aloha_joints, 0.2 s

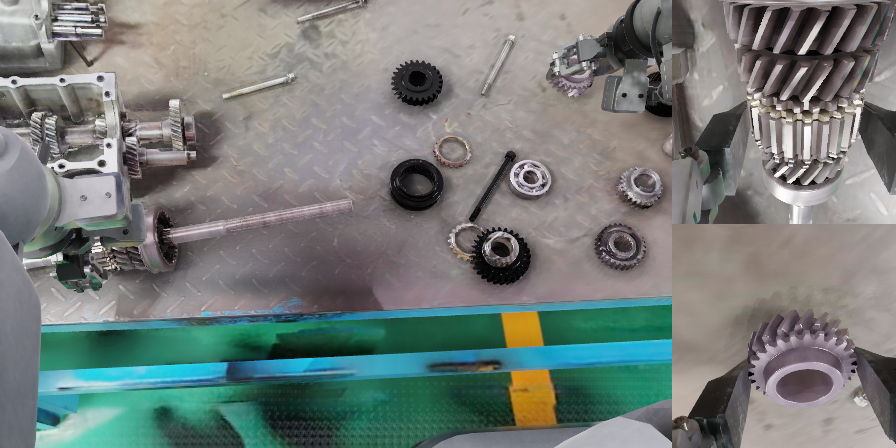R joints -150 -72 99 92 -29 7 -60, 529 41 36, 39 8 -92, -9 99 5, 59. L joints 151 -14 -101 -91 3 -11 54, 306 647 29, 25 3 -97, -96 -9 -25, 57. Camera 10 389 710, 42 -2 -91, -5 -100 0
[2.636, -0.247, -1.765, -1.585, 0.056, -0.188, 0.949, 0.64, -2.616, -1.256, 1.729, 1.612, -0.508, 0.126, -1.041, 0.67]

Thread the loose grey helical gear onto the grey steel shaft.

[2.635, -0.255, -1.768, -1.632, 0.053, -0.164, 0.952, 0.18, -2.607, -1.205, 1.777, 1.633, -0.433, 0.134, -1.028, 0.21]
